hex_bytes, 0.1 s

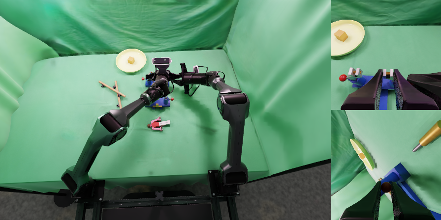R 56 819 611, -79 50 35, 19 75 -63, 16. L -6 764 608, -2 62 78, 100 0 3, 19. Camera 883, 1 89 46, 100 -1 0

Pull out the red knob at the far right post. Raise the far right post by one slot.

7FB8038007FC7FA802F1A800800800800800800F0C
